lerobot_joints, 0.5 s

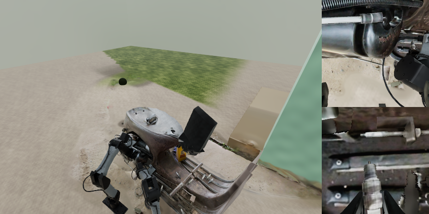R joints 57 127 92 -38 32 59, 334 123 32, 57 -7 -82, -13 -99 0, 21. L joints 13 76 98 -84 7 12, 272 273 309, 48 -1 -88, -1 -100 1, 98. Camera -298 -414 1273, 71 48 -51, 56 -83 0
{"right_j1.pos": 56.9, "right_j2.pos": 126.8, "right_j3.pos": 91.9, "right_j4.pos": -37.8, "right_j5.pos": 31.6, "right_j6.pos": 59.4, "right_grip.pos": 21, "left_j1.pos": 13.2, "left_j2.pos": 76.2, "left_j3.pos": 97.8, "left_j4.pos": -83.7, "left_j5.pos": 7.0, "left_j6.pos": 12.0, "left_grip.pos": 100}

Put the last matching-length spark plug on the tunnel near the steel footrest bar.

{"right_j1.pos": 57.1, "right_j2.pos": 123.7, "right_j3.pos": 93.0, "right_j4.pos": -38.3, "right_j5.pos": 32.2, "right_j6.pos": 60.1, "right_grip.pos": 6, "left_j1.pos": 13.2, "left_j2.pos": 76.2, "left_j3.pos": 97.8, "left_j4.pos": -83.7, "left_j5.pos": 7.0, "left_j6.pos": 12.0, "left_grip.pos": 100}
